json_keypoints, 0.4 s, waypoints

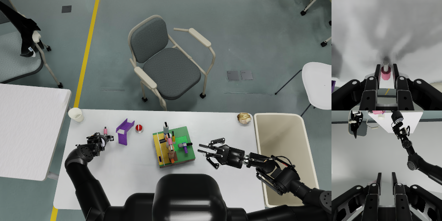R 285 -104 418, 26 95 -16, -96 26 -6, 21. L 430 426 27, 49 10 -87, -18 98 1, 24. Camera 28 29 1372, 41 3 -91, 6 -100 0
{"right": {"points": [253.9, -217.8, 436.6, 305.1, -108.8, 418.9, 265.7, -98.3, 416.5]}, "left": {"points": [371.3, 414.1, 131.4, 425.7, 447.4, 27.5, 433.8, 404.1, 27.2]}}

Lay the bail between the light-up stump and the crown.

{"right": {"points": [253.9, -217.8, 436.6, 305.3, -108.8, 418.9, 265.4, -98.2, 416.5]}, "left": {"points": [374.8, 413.2, 122.8, 431.2, 434.0, 18.5, 434.9, 414.4, 18.5]}}
